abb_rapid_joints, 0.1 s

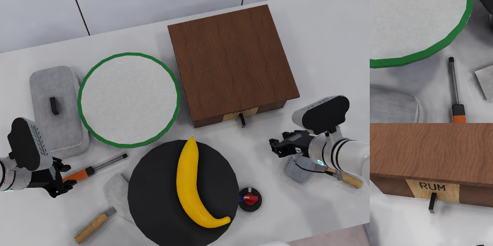R joints -5 110 -92 -104 -142 -68 171, 339 -247 71, 46 23 -86, 24 -96 -13, 29. L joints -41 -82 132 46 74 58 -96, 382 215 56, 9 -43 -90, -98 -20 0, 29. Camera 109 27 1024, 32 -8 -94, -25 -97 0
T_ROB_R: MoveAbsJ [-4.6,110.3,-91.8,-103.5,-142.1,-68.1,171.1], vmax, fine, tool0;
T_ROB_R: g_MoveTo 29.4;
T_ROB_L: MoveAbsJ [-40.8,-82.5,132.4,46.0,74.1,58.3,-95.7], vmax, fine, tool0;
T_ROB_L: g_MoveTo 29.4;

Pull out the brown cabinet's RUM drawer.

T_ROB_R: MoveAbsJ [0.5,115.9,-92.9,-102.2,-151.7,-70.8,179.7], vmax, fine, tool0;
T_ROB_R: g_MoveTo 30.0;
T_ROB_L: MoveAbsJ [-41.7,-83.2,132.4,44.5,74.1,58.7,-95.0], vmax, fine, tool0;
T_ROB_L: g_MoveTo 30.4;
